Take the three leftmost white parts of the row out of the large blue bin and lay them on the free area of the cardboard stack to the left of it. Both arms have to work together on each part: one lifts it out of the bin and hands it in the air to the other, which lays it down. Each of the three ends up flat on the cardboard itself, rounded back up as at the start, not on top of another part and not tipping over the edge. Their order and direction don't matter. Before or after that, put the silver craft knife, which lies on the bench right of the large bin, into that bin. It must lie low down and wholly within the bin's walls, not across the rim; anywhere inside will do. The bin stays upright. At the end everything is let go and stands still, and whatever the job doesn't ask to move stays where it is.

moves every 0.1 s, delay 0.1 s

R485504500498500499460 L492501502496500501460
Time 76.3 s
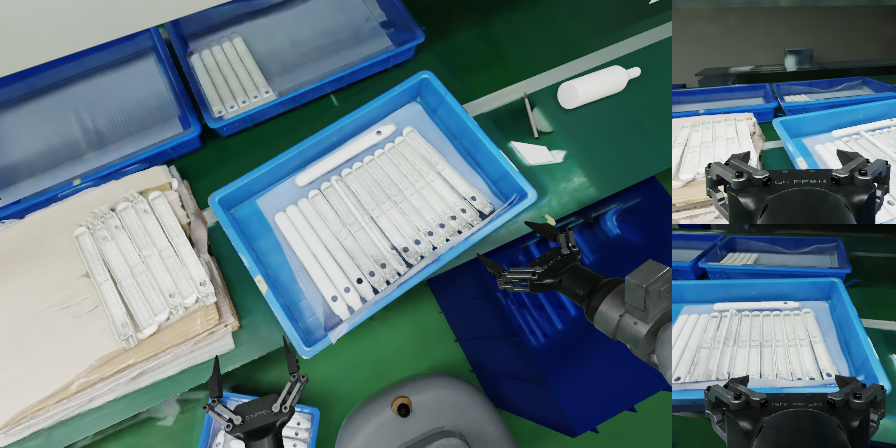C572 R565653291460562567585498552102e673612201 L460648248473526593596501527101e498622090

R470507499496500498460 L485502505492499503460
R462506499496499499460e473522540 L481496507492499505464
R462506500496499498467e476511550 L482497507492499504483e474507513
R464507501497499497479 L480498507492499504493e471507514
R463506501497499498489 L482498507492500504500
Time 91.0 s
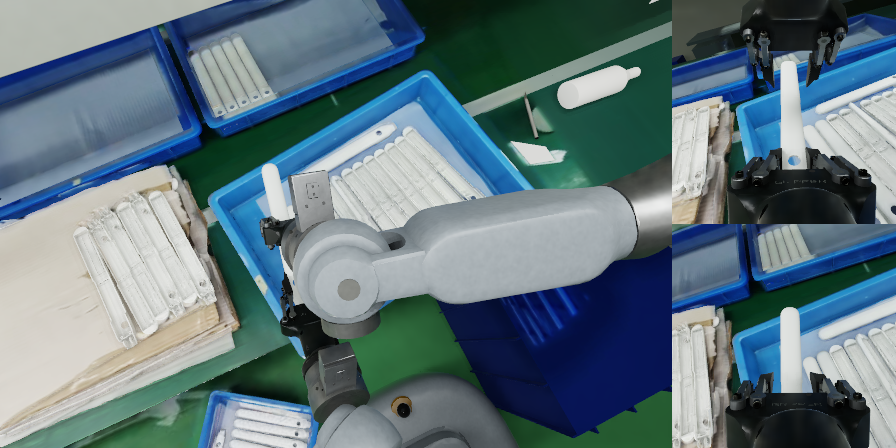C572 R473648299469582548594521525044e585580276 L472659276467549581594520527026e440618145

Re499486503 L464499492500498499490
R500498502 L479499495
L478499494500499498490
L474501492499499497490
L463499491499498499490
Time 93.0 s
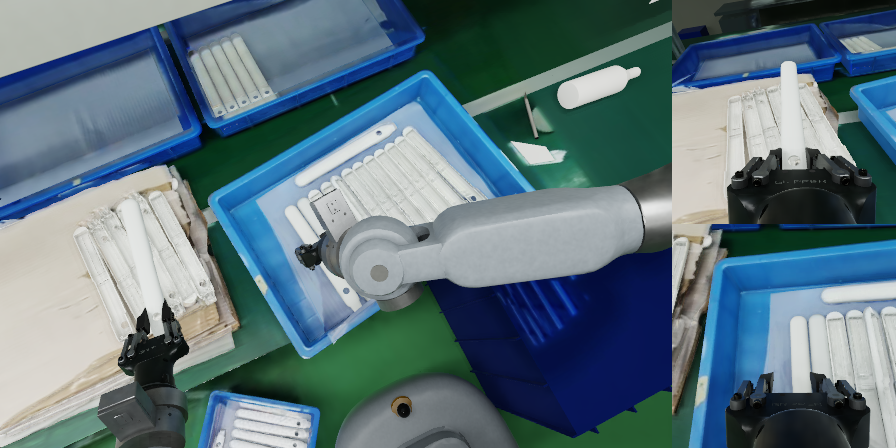C572 R482673295467589532583511554044e594583276 L416660263465556575593510536026e423581125

R506533498e501520494 L461500490500498498490
R504522499499499498500e501516495 L474501493
R502512497 L475501493499498499490
R499505500 L471501492
R500507500 L461500490500498499490
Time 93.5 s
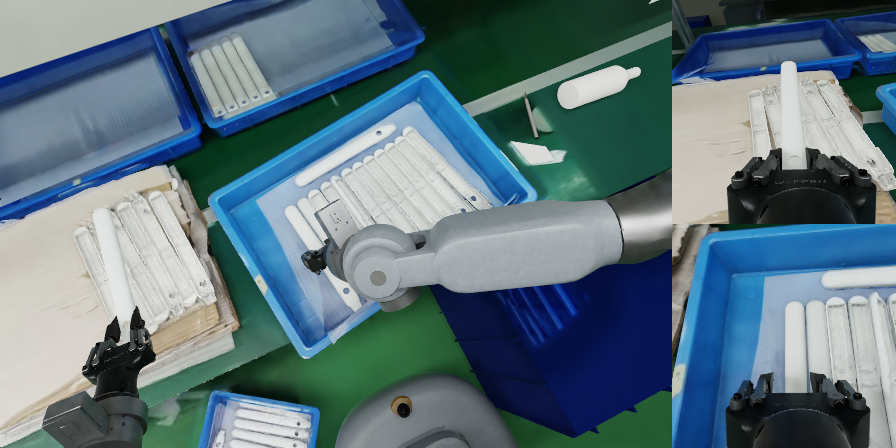C572 R484682295468590531582510556044e594588275 L401660260465557574592508538026e422575123

R500505500 L473500493
R500504500 L474501493499498499490
R499504500 L471501492499498498490
R500505499 L461499490499497498490
R501504500e502507498 L473498494
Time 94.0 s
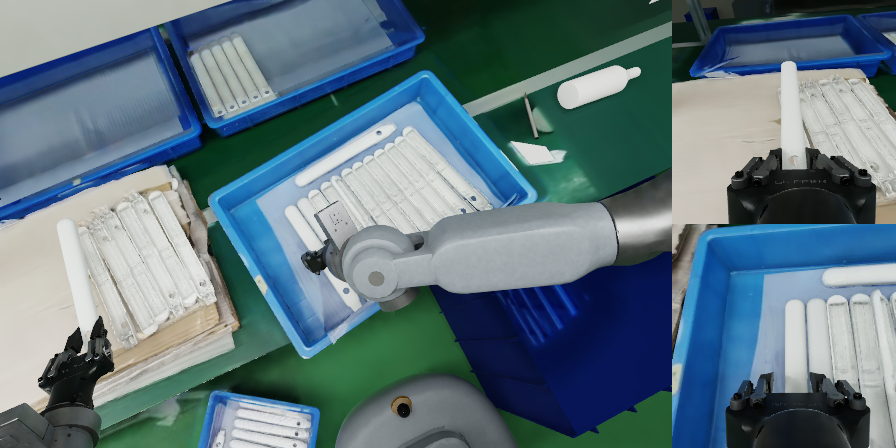C572 R484684295468590531582510556044e594589274 L386661256465560572591505541026e422572122

R499503499e501507497 L473499494
R499502498 L470500493500499498490
R499501499 L461500490500497498490
R498501499 L473498494e502506499
R497501498 L475500493500498499490e502509499
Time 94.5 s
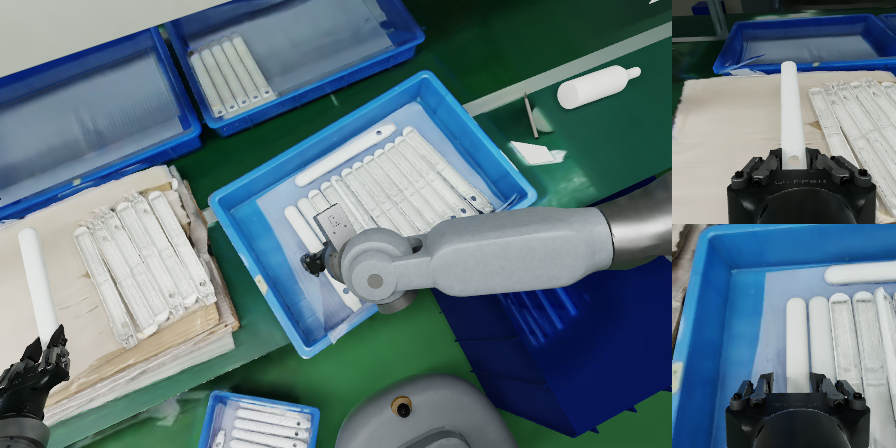C572 R483685294468590531582510556044e594591274 L370660252463560571590503544026e422572122

R496501498 L472503492499499498490
R496501497 L462503489499498498490
R498502498 L473500494
R497502498 L475505494
R495501497e497507497 L473510494500499499490
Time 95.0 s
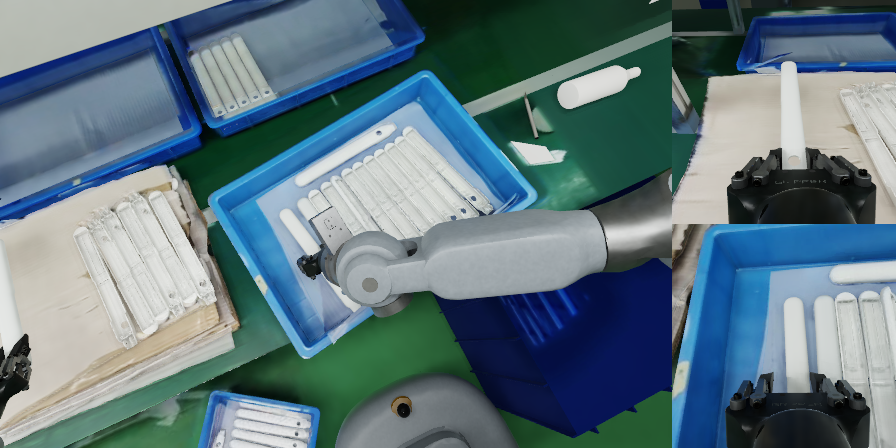C572 R482685293468590531582510556044e592592273 L358661250465562570590501544026e422577124

R494500496e496508496 L467512490
R496501496 L476508492
R498499500500499500500 L481511493
R500497503500498500500 L485512496
R500495504500497500500 L486513495
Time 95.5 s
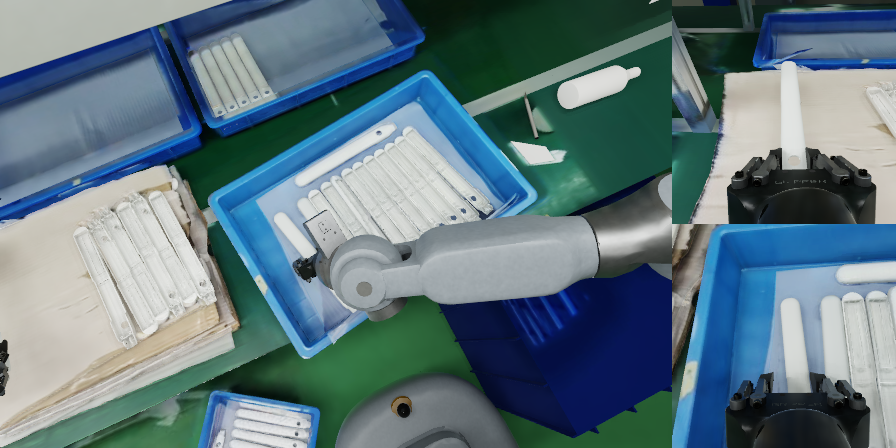C572 R480685292468590530581510557044e591593272 L346666247464562569589501546026e423583128

R501495505 L488509496
R500496503500498500500 L490507497
R500497501 L493506499
R500497502 L495505499
R500498502499499500500 L495505499
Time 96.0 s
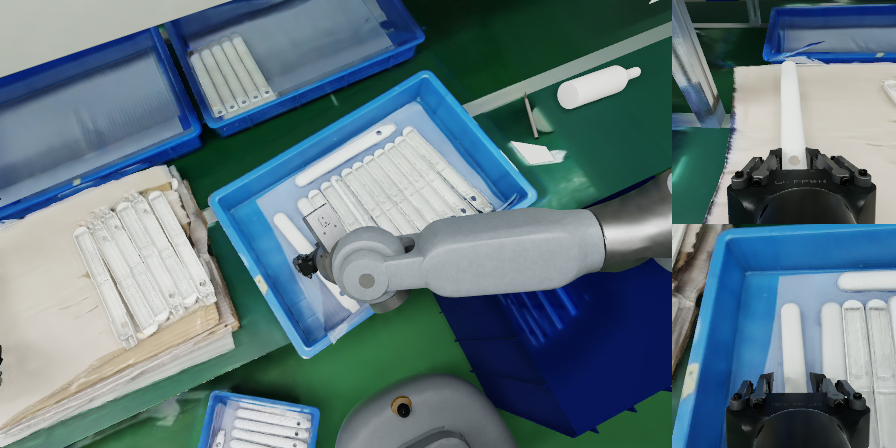C572 R480683293467590530580509560044e592592273 L341670245464562569589501546027e423586131

R500498502499498500500 L495505499
R500497503 L495506499
R501498503 L497504500
L500502500
L501501501
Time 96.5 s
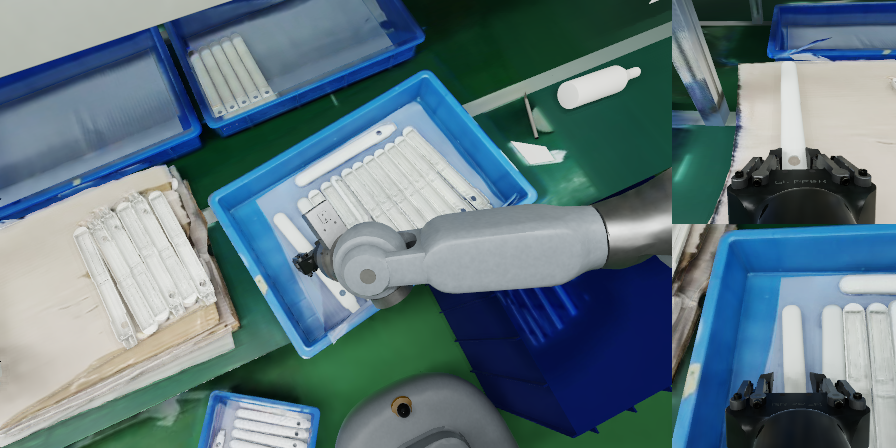C572 R480682294466590529578510561044e592591273 L339671244463562569589501546027e423588132

L502501501
L502501501
L502501501
L502501501
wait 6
R500504501504498496500 L500507500498499498490
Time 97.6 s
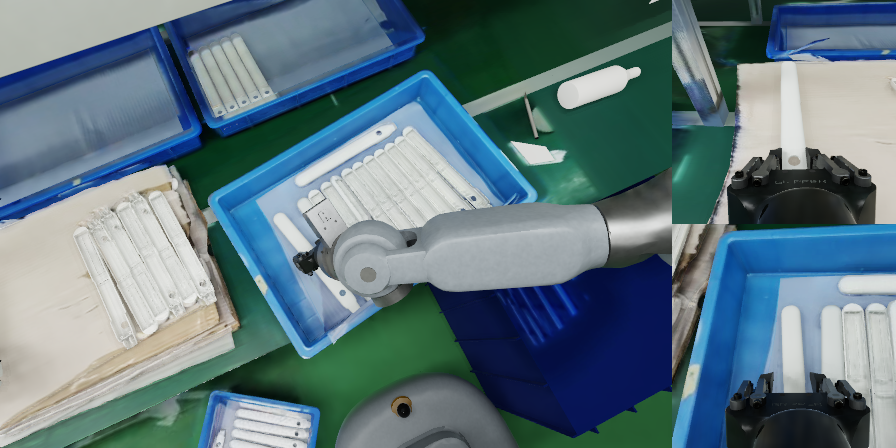C572 R480682294466590529579510561044e592591273 L339671245464562569589501546027e424588133

R500508503508497491500 L501513499497498498490
R498512500506497494500 L500511499
R497514499 L498508498
R501513501 L497503498
R500509498 L497501498
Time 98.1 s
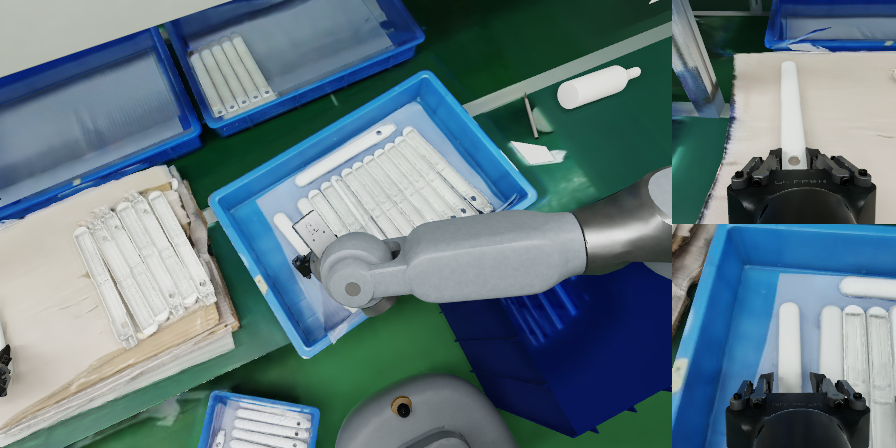C572 R480687295473590534577499564044e587591272 L340675245464564568588500547027e424590134

R499503498500500500489 L498501498499499500514
R499502498500500500489 L498501498499499500513
R499501499500500500491 L498501498499500500511
R499501498 L499501498
R499501498
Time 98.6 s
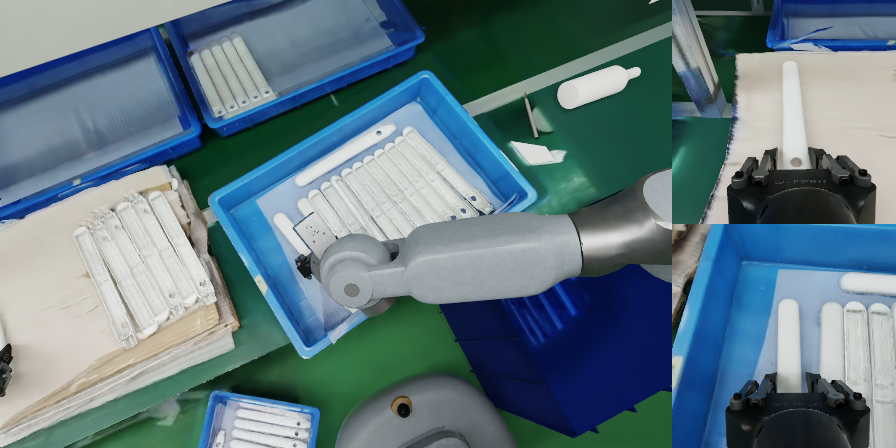C572 R480688295473590534577499564033e587592272 L339675245464565567588501547038e424590135

R499501498
hold
hold
R500500500500500500467 L502486496
R500500500500500500467 L503472493
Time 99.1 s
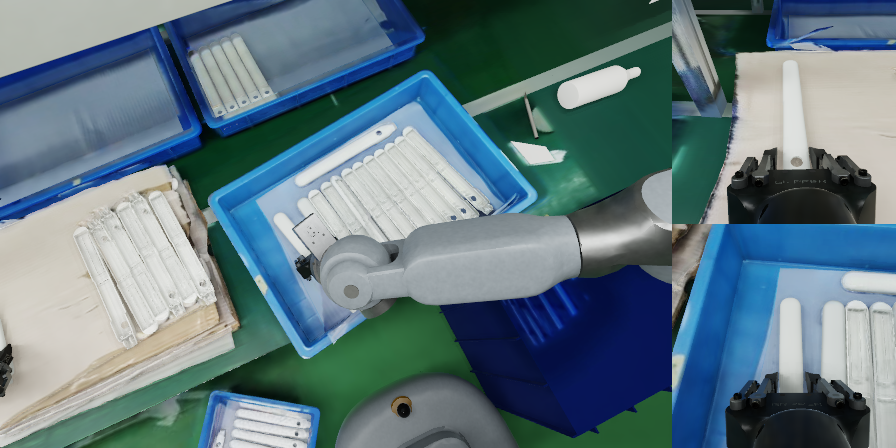C572 R480688294473590534577500564027e587592272 L340675244464566566588500547038e424588133

R500500500500500500474 L501475496
R500500500500500500474 L513480504501501501516
R500500500500500500474 L526482506501501501516
L531476509502503503511
L521483508501503502500
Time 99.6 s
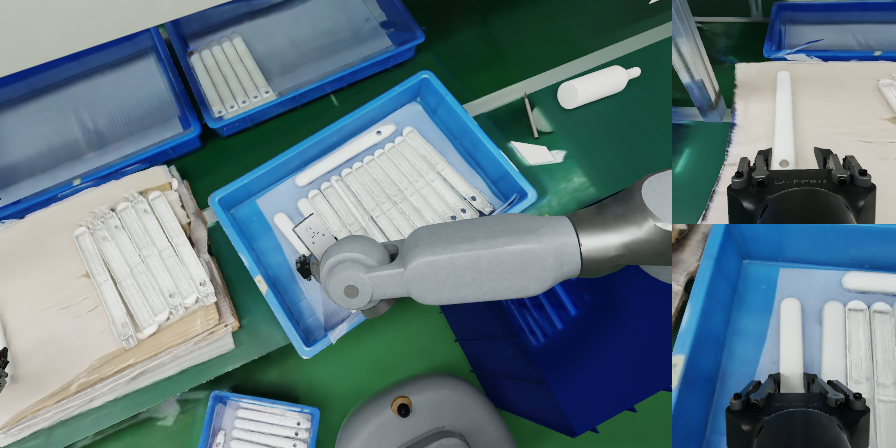C572 R480688294473590534577500564026e586591272 L347663243463564567588502547053e422578126

R491480510 L530482509501503502500
R482460520 L539472510502502503500
R483458519501504503490 L546476513501504503500
R491472509501509505490 L544487513501504502500
R497483498500509505490 L540493510501503502500
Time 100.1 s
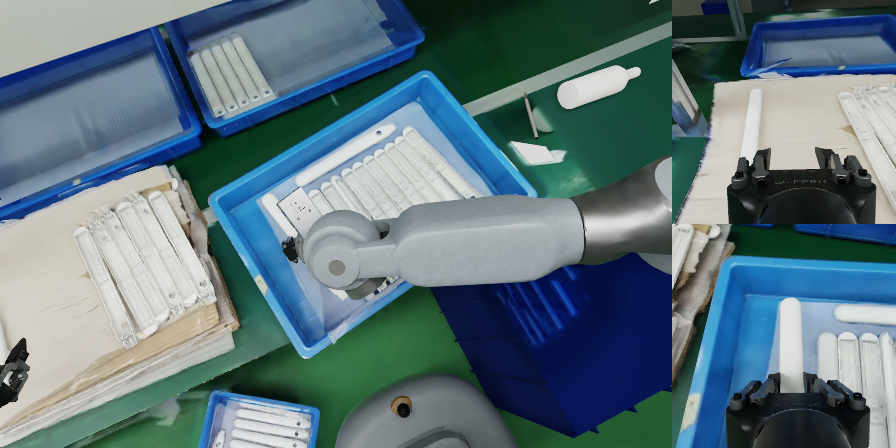C572 R475675300472589536581501559026e584587273 L364655247463562570590504544054e422566120

R497489497499505504490 L525495506501503502500
R498488498499505504490 L526497507
R498485500500508505490 L530498506500502502500
R496481498500509505490 L540498509501503502500
R497489497499506503490 L526499506
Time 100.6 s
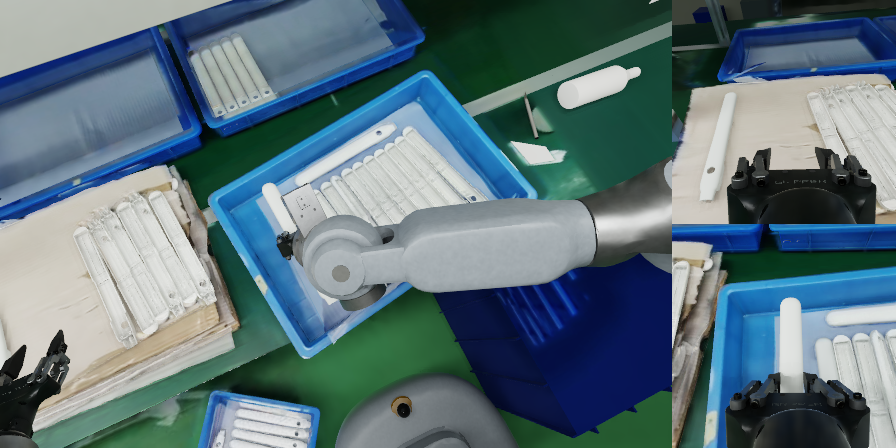C572 R474668300471586541588508547026e585588273 L379654250463560571591507541054e422562120

R497488498500505504490 L525498506501502501500
R497485499500508505490 L529497507501501502500
R496482498500509505490 L539498508501503502500
R497488498500505503490 L527498506
R496488496499505504490 L526499506
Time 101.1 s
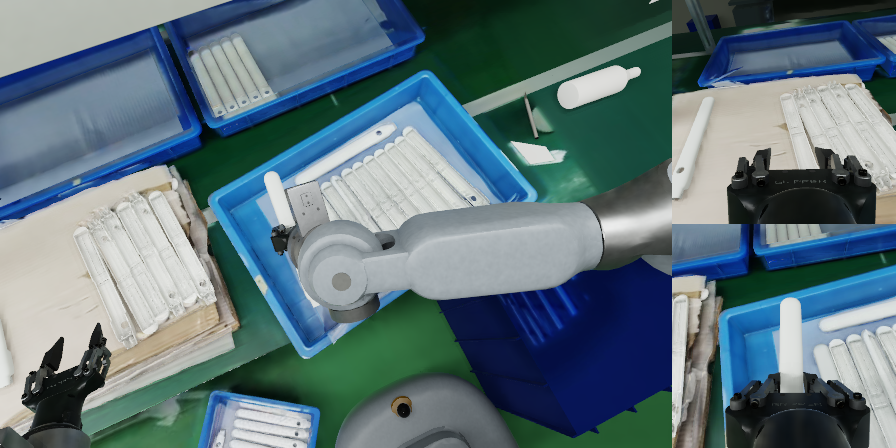C572 R473661300470584545592514536026e585588273 L393653252464558573592509538054e422562120

R497484498499508505490 L530498507501501502500
R496481498500509506490 L540498510501503502500
R496488497500505504490 L527499506
R497496497 L526498506501502500500
Re498490503 L530497507501502502500
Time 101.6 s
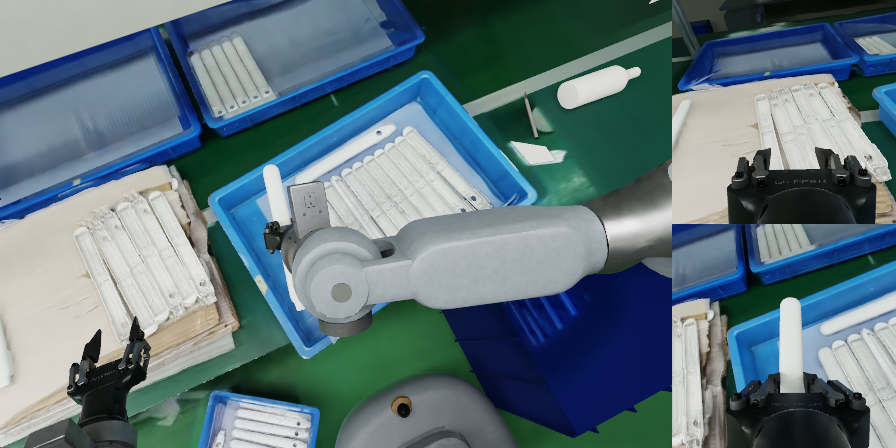C572 R472656300469582548594521526026e585588273 L406653255464556574592512537054e422567120

Re498488504 L540498509502502502500e504525498
R500497501 L526498506e504519498
R500498500 L525498506501502500500
L528495508501502502500
L538496509502502501500
